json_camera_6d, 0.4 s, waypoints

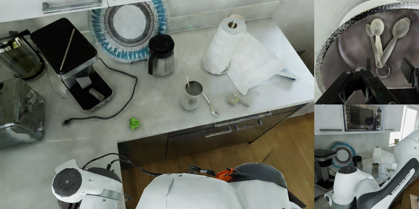R -295 345 791, -21 46 86, -20 84 -50, 52. Camera 930, -1 -46 -89
{"arm": {"position": [-0.295, 0.345, 0.791], "rotation": [0.956, 0.281, 0.087, -0.201, 0.841, -0.503], "gripper": 0.052}}

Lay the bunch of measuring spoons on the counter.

{"arm": {"position": [-0.316, 0.368, 0.835], "rotation": [0.948, 0.303, 0.093, -0.219, 0.838, -0.500], "gripper": 0.052}}
